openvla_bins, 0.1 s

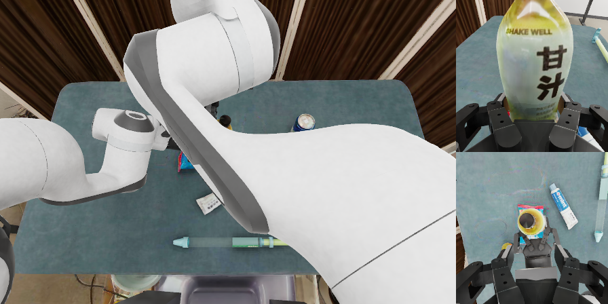R -34 -107 579, -1 36 93, -5 93 -36, 54. L -36 -25 780, 86 14 48, 11 89 -44, 59. Camera 859, -1 -38 -93

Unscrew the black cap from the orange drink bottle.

125 128 130 128 129 129 163 126 128 128 130 134 129 59
